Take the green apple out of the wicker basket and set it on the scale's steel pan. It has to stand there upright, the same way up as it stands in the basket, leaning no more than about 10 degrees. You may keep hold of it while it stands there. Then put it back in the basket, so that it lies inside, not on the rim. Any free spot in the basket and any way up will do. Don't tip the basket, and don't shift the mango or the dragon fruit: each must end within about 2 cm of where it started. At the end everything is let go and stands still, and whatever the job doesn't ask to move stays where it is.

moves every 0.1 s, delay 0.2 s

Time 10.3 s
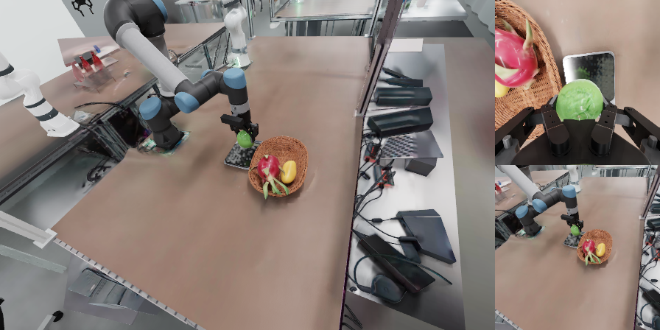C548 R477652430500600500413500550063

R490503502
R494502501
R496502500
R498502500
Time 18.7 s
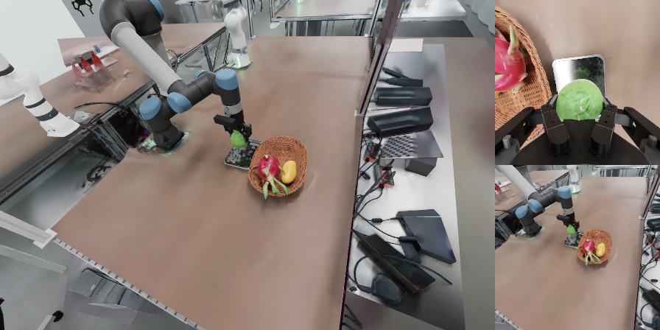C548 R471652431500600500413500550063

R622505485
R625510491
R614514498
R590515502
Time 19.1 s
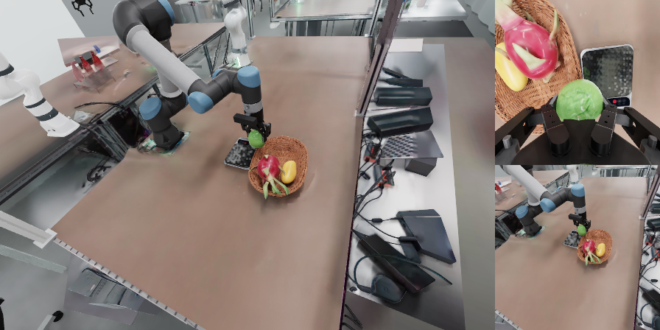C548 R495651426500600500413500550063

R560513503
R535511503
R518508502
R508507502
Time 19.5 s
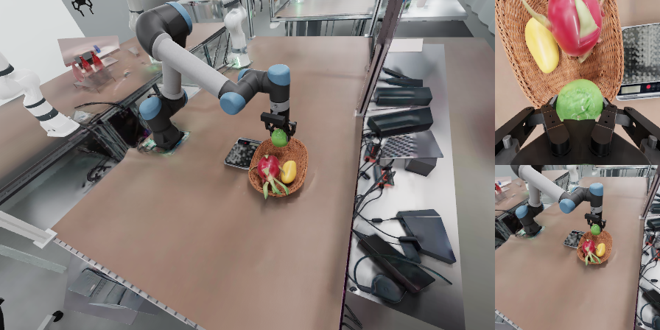C548 R519653427500600500413500550062

R503506501
R501506501
R500505501
R500504501
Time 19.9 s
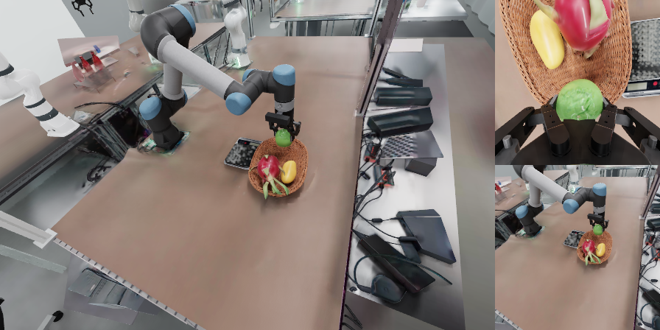C548 R522653427500600500413500550062

R499502500
hold
hold
hold
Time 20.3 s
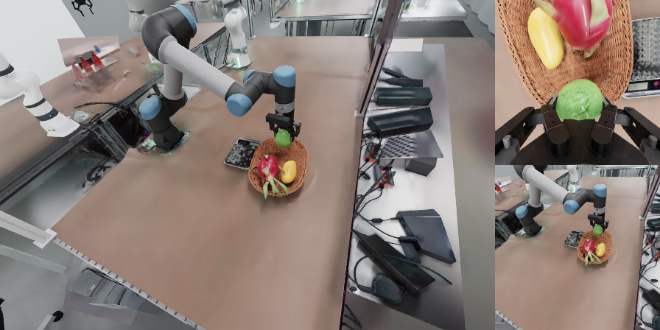C548 R522655427499600500413499550062

R500505500
R500511500
R500517500
R500521500
R499522500
R499522500
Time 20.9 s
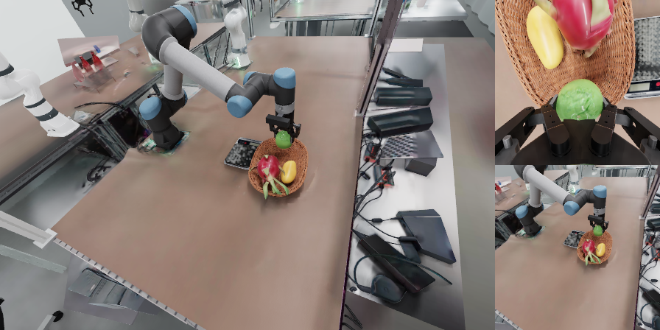C548 R522656427500600500413500550062

R499521500
R499520500
R500518500
R500516500
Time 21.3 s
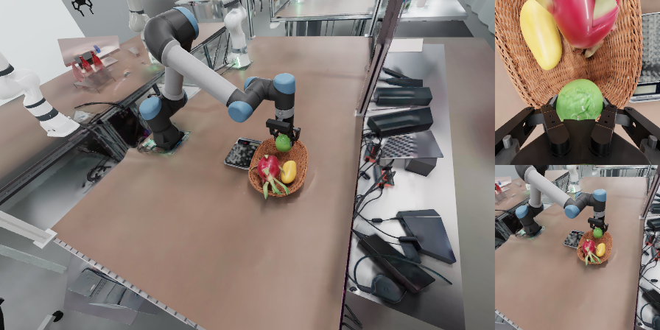C548 R522662427500600500413500550062

R500514500
R500513500
R499512500
R499511500
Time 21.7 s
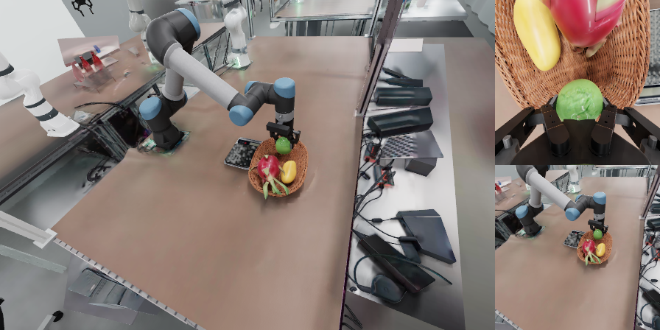C548 R522666427500600500413500550062

R499510500
R499509500
R500508500
R500508500
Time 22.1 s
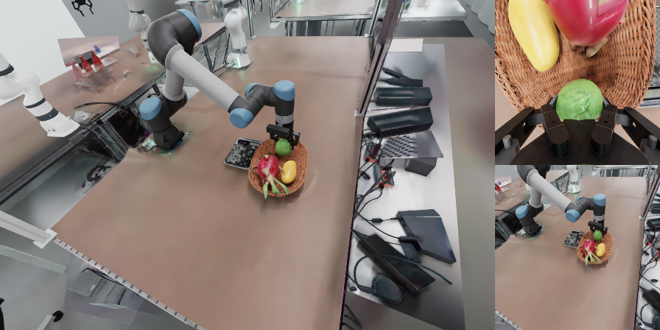C548 R522668427500600500413500550062

R500507500
R500507500
R499506500
R499506500
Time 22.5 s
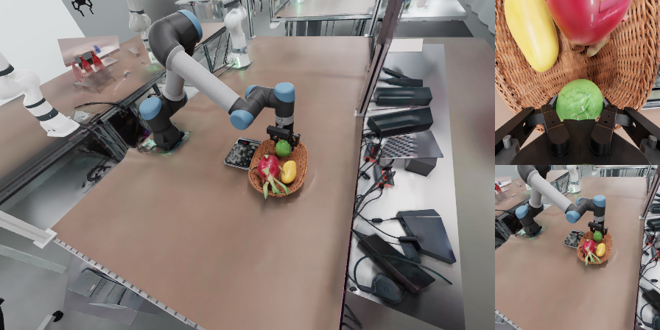C548 R522670427500600500413500550062

R499505500
R499505500
R500505500
R500505500
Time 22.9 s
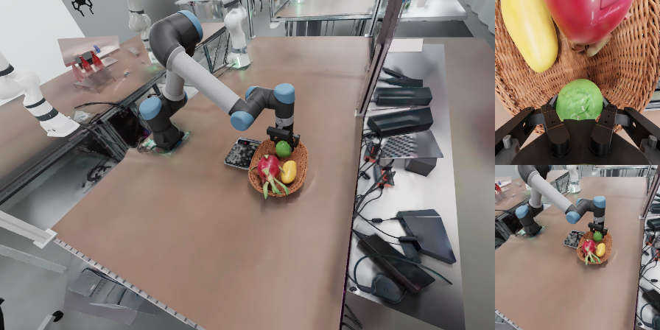C548 R522671427500600500413500550062

R500505500
R499505500
R499505500
R499505500
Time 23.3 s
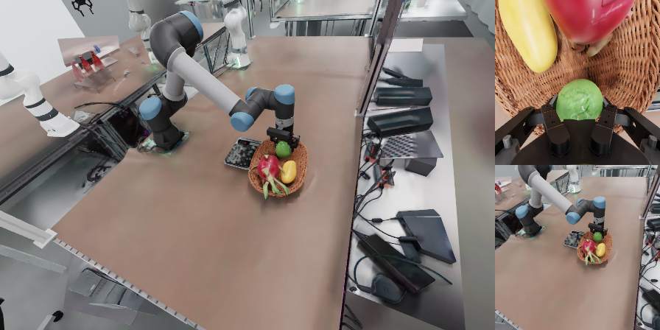C548 R522672427500600500413500550062

R499504500
R500503500
R500502500
hold
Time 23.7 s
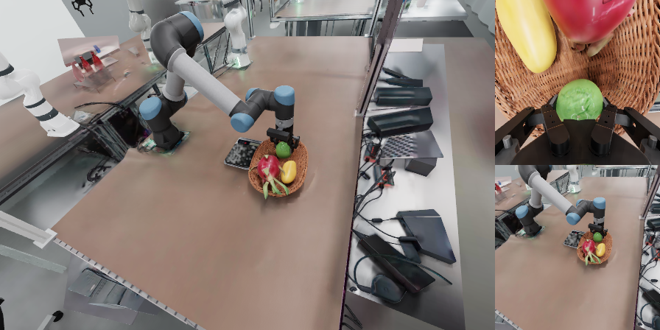C548 R522673427500600500413500550062

R500501500500500500522
R500501500500500500522
R500500500500500500522
R500500500500500500522
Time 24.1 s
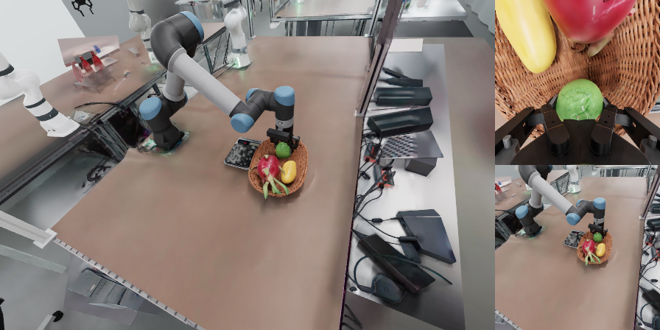C548 R522673427500600500413500550062

R500500500500500500518
hold
hold
hold
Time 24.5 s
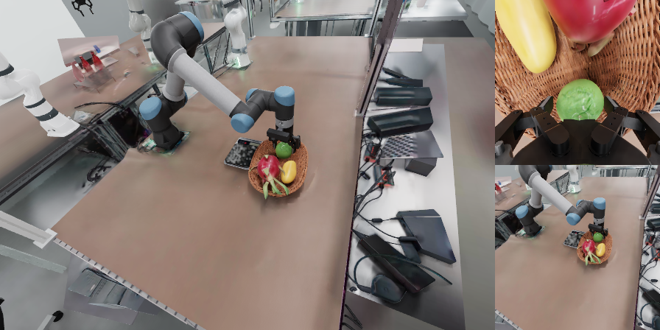C548 R522673427500600500413500550084

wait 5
R500494500
R500488500
R500482500
R500476499
R501473499
R501471499
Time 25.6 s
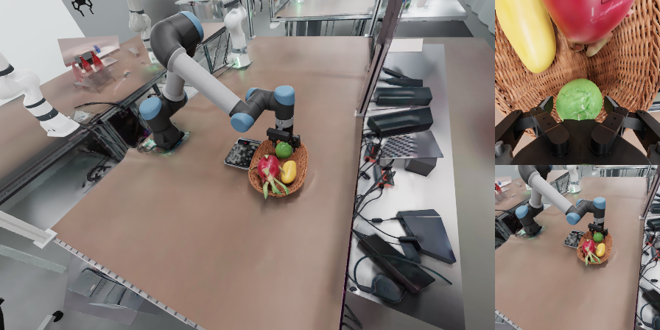C548 R522672427499600500413499550085

R501472499
R501472499
R501471499
R501471499
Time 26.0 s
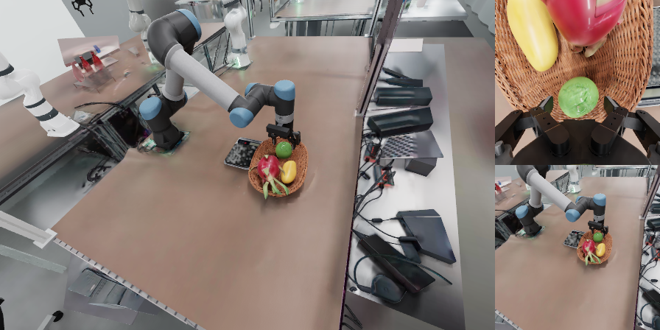C548 R521667427499600501413499550085

R501470499
R501470499
R502469499
R502471499
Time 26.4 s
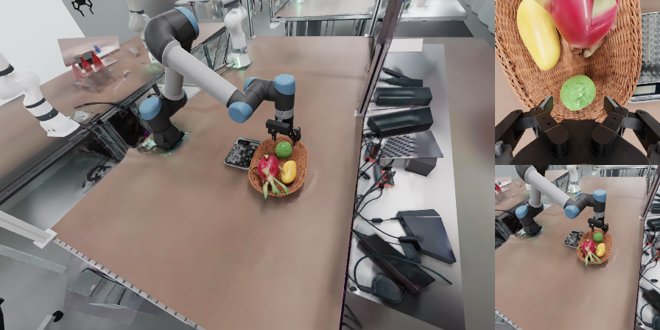C548 R521662427499600501413499550085

R501477499
R501483499
R501488499
R501491499
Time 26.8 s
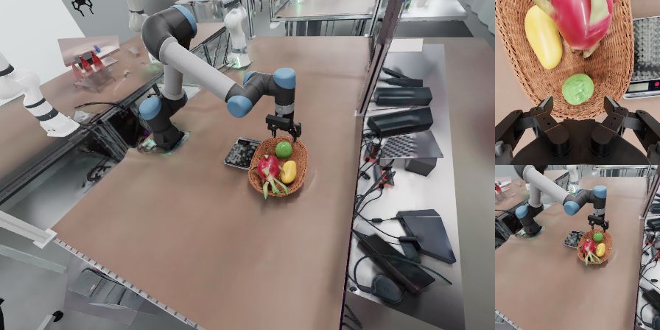C548 R522656427499600501413499550085

R501493499
R501494499
R501496499
R501498499
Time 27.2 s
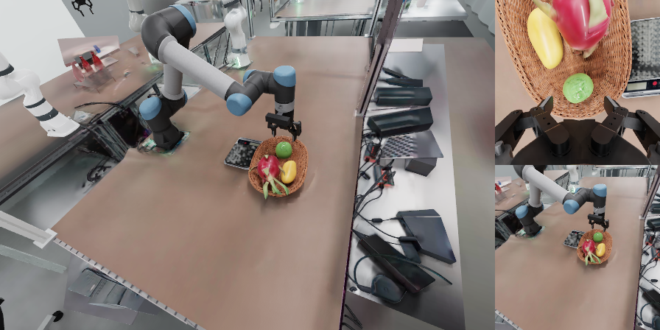C548 R522654427499600500413499550085

hold
hold
hold
hold
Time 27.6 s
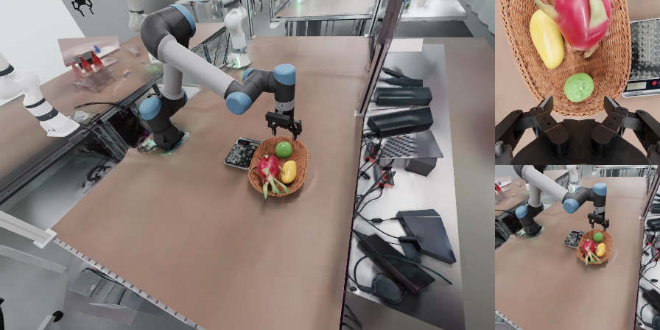C548 R522653427500600500413500550085

hold
hold
hold
hold
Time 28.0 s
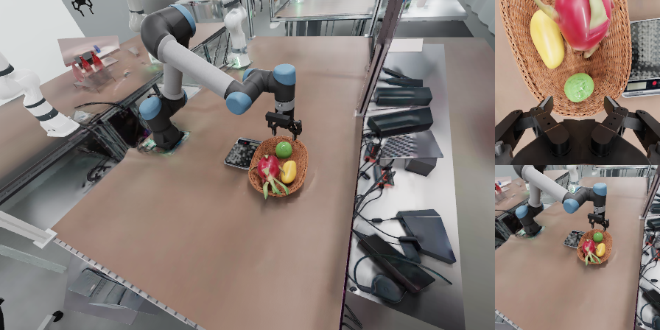C548 R522653427500600500413500550085

hold
hold
hold
hold
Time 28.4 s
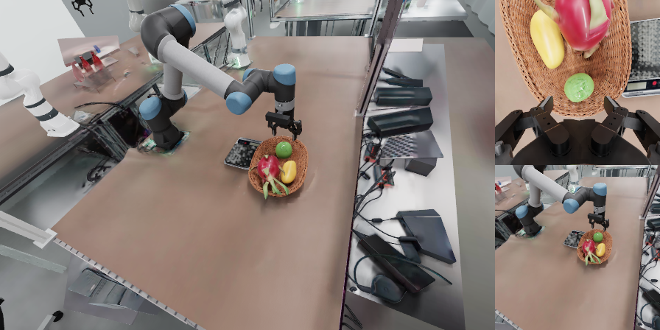C548 R522653427500600500413500550085

hold
hold
hold
hold
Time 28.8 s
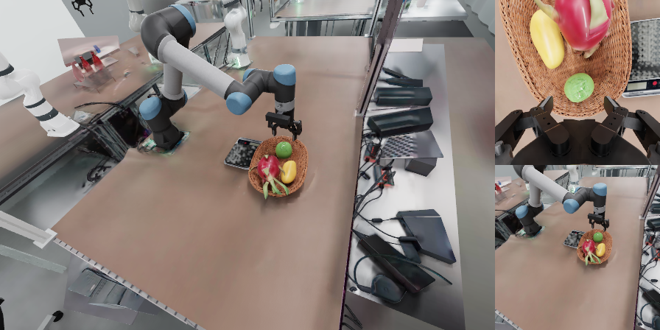C548 R522653427500600500413500550085

done
